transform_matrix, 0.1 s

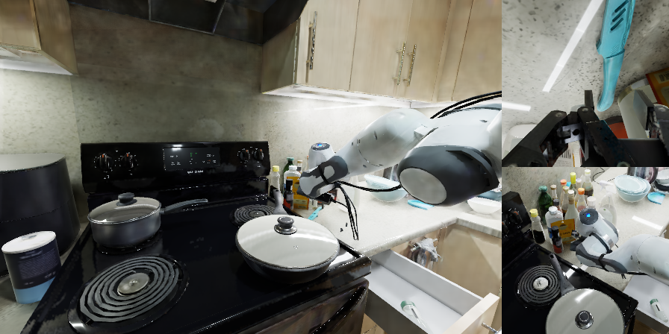R 851 -218 2, 33 -39 -86, 87 48 12, 43. Camera 165 467 365, 89 -42 -20, -42 -91 2
matrix: -0.367 0.868 0.333 0.851 0.783 0.482 -0.394 -0.218 -0.503 0.116 -0.857 0.002; gripper: 0.043

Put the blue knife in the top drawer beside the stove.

matrix: -0.367 0.868 0.333 0.851 0.783 0.482 -0.394 -0.218 -0.503 0.117 -0.857 0.002; gripper: 0.048
